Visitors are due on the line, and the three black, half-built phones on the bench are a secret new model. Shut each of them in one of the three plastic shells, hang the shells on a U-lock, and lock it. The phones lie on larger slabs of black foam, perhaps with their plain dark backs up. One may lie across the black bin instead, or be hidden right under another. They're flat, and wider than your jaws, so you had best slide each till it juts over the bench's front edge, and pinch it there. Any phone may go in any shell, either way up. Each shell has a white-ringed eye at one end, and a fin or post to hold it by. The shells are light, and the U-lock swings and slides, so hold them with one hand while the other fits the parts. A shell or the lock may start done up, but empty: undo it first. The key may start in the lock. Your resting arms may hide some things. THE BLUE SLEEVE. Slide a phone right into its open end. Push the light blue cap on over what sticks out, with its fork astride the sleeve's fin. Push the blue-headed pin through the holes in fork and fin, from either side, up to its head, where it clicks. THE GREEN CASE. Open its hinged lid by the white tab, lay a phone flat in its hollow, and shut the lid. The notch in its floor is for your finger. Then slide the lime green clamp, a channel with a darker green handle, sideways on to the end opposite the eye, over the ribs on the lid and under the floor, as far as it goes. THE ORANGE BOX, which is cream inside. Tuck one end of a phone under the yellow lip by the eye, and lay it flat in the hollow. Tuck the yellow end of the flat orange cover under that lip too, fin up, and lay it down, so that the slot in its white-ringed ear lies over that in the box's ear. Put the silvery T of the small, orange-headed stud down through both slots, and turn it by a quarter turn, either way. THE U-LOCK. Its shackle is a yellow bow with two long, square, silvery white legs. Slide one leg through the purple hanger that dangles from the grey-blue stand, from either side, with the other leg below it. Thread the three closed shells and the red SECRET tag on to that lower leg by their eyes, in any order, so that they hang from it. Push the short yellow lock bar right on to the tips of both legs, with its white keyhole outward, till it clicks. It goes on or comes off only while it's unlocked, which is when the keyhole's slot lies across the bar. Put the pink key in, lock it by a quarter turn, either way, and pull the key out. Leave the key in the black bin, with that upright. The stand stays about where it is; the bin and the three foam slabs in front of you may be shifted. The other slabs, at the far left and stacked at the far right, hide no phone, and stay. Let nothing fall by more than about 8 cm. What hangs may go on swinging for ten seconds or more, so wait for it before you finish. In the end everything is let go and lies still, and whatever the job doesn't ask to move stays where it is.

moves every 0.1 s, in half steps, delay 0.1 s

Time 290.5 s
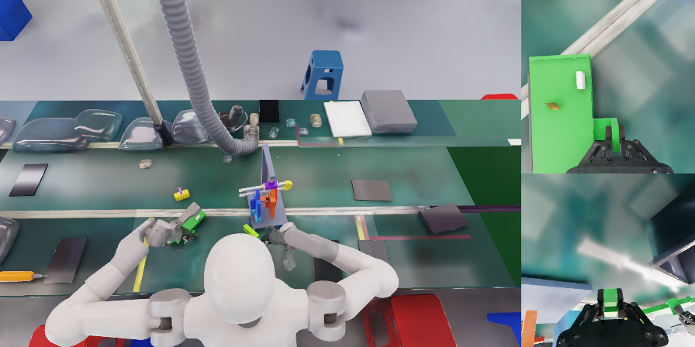C557 R504794355459588524430487430015e605748312 L434798363527590535579500439008e374727274

R370510554509486489490e375490609
R385510554511488488490
R392508550509488489490
R413508538505490490490e409468553
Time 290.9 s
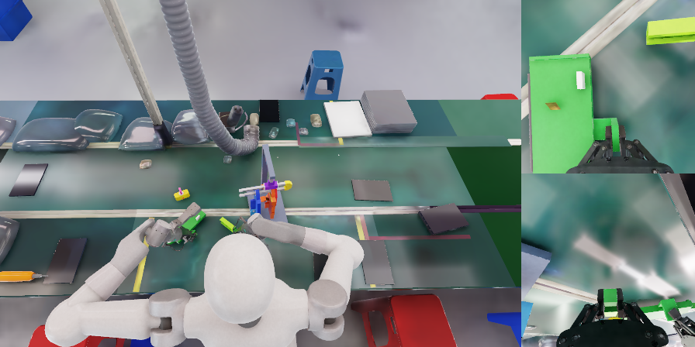C557 R479797366463589526436496423015e580750332 L434798363527590535579500439008e374727274

R428504531505492494490e429458543
R456502527505496496490
R473502516503498497490
R487502506e487476514
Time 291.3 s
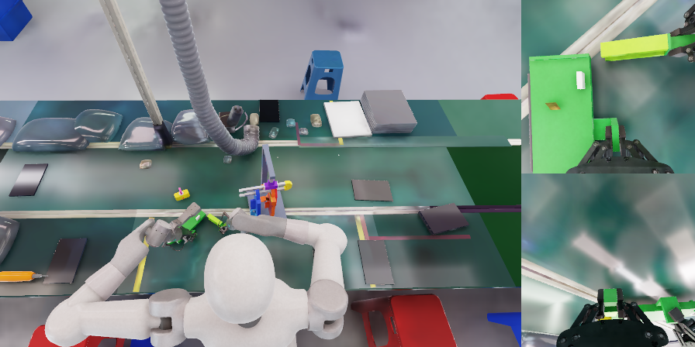C557 R467798371465590527440501420015e567745339 L434798363527590535579500439008e374727274

R496498501e497476511
R502496506
R503500503
hold
